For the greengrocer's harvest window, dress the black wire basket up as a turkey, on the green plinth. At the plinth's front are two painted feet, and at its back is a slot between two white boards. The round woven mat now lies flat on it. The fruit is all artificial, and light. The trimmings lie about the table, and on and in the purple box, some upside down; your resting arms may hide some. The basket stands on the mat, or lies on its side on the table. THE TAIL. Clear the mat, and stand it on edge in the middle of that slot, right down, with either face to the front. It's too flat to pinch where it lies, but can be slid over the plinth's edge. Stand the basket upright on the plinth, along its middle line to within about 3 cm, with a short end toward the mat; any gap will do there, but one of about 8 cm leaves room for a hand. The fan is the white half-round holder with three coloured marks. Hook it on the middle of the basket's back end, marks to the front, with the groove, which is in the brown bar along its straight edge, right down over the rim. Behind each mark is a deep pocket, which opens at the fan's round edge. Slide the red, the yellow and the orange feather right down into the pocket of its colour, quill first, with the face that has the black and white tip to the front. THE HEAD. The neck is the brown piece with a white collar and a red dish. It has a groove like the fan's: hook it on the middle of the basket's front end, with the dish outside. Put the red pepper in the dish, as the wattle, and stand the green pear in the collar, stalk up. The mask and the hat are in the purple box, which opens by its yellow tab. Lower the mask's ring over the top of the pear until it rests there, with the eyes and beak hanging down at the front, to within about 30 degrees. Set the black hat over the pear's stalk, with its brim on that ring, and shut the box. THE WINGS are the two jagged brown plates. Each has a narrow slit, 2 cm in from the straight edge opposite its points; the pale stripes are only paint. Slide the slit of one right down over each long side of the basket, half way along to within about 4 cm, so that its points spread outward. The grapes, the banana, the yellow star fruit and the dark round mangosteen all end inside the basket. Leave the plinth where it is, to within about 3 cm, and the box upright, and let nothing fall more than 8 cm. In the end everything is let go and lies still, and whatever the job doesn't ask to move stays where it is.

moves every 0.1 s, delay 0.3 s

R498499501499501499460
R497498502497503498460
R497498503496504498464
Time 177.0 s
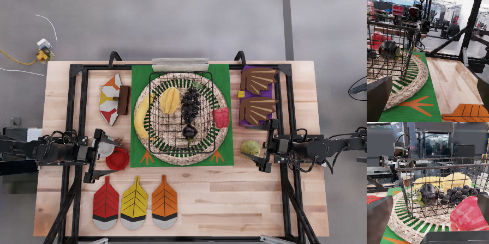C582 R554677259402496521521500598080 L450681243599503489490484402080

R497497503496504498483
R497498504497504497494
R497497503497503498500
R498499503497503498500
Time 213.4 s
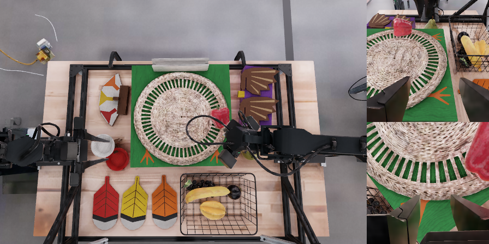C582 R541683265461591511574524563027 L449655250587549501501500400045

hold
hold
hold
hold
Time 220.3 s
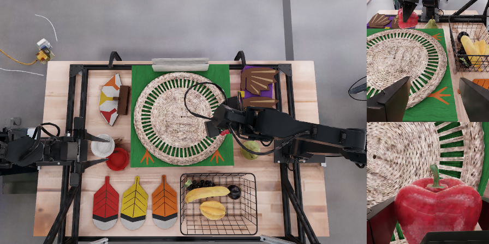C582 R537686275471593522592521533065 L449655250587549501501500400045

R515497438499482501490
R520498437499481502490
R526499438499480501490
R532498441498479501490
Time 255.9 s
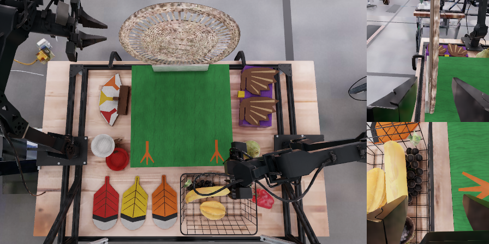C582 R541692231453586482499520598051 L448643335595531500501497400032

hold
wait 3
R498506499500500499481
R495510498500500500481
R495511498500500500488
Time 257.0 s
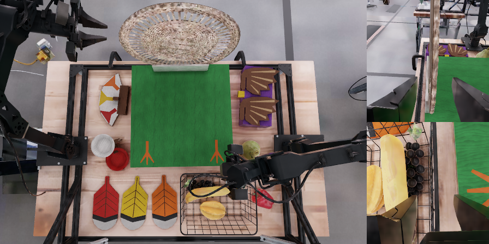C582 R539698229454587481499521598033 L448643335595531500501497400032

R497506499
R497507499
R497506499
R497505499
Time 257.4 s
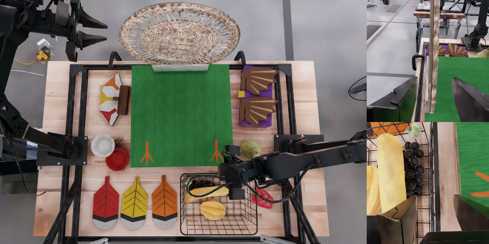C582 R538700228454587481499521598033 L448643335595531500501497400032

R498504499
R498504499
R498503499
R498504499
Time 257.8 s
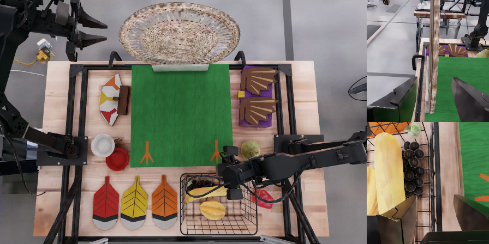C582 R537702228454587481499521598033 L448643335595531500501497400032

R498504500
R498504499
R498504499
R498504499
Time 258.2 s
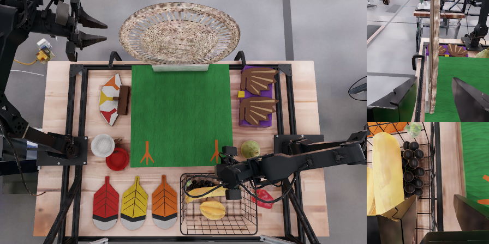C582 R536703228455587481499521598033 L448643335595531500501497400032

R498504499
R498505499
R499504500
R499501500
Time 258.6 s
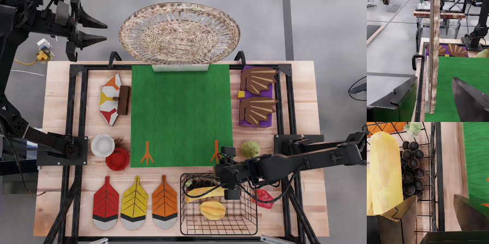C582 R535705227455587481499521598033 L448643335595531500501497400032

hold
hold
hold
hold
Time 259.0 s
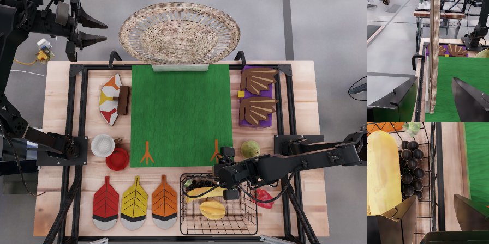C582 R535706227455587481499521598033 L448643335595531500501497400032

hold
hold
R501500500499500500467
R500500500500500500467
R501501500500500499480
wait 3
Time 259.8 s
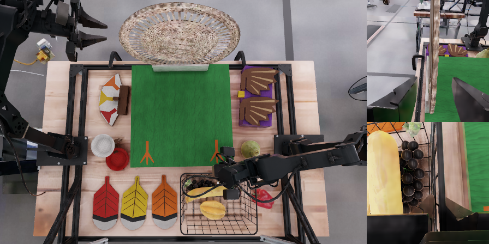C582 R535706227455587481499521598002 L448643335595531500501497400032

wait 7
R500494500
R500487500
R500484500
R499483500
R499487500
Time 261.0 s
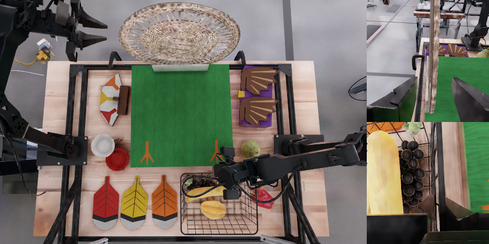C582 R535705227456588482500520598002 L448643335595531500501497400032

R499486499
R499485499
R499483500
R500488499
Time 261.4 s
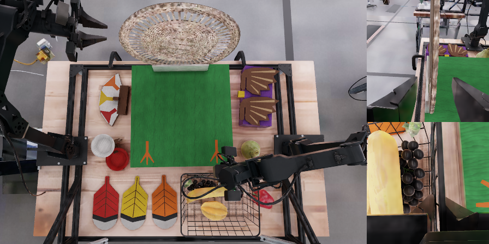C582 R535700227456588482500520598002 L448643335595531500501497400032

R499494499
R499498500
R499498500
R500498500
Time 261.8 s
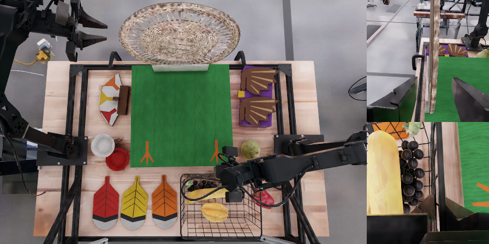C582 R535696227456588482500520598002 L448643335595531500501497400032

R500498499
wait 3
R499496499499502501499
R497486499497506501499
R496473497494512501499
R496462496492516501499
R497458496490519500499
R499456497490519501499
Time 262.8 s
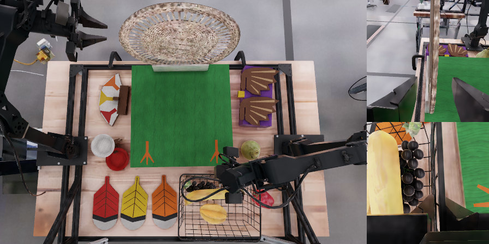C582 R534690227453587482507524597002 L448643335595531500501497400032

R501459497490517501499
R503467498492514501499
R502480500495509501499
R501492500498503501499
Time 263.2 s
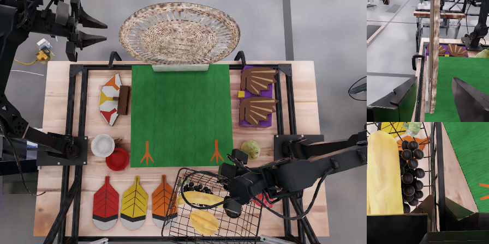C582 R533674225448584484531536588002 L448643335595531500501497400032

hold
hold
hold
hold
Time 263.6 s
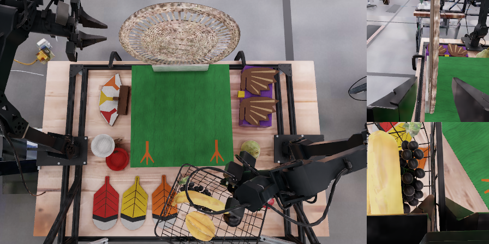C582 R533669225446583485538540584002 L448643335595531500501497400032

hold
R498500504500503499499
R495502514500511496499
R490504526501520494499
R487505538502528492499
R488506547503534491499
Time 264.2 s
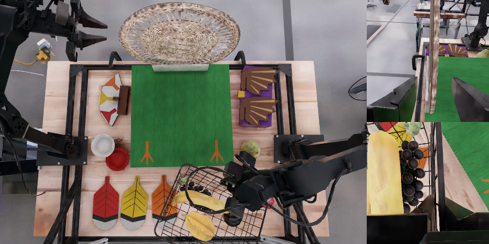C582 R533669226446583486540540583002 L448643335595531500501497400032

R490506554503539492499
R493505556504541493499
R495503556505540495499
R499501552506536496499
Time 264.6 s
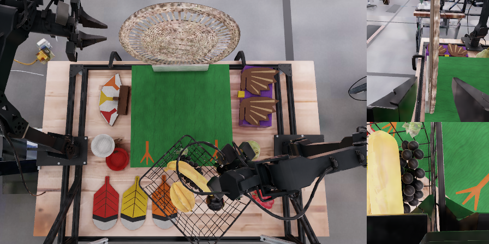C582 R528671244456589513578530556002 L448643335595531500501497400032

R501501545506530497499
R502500534506523498499
R501500521504514499499
R501500508502506500499
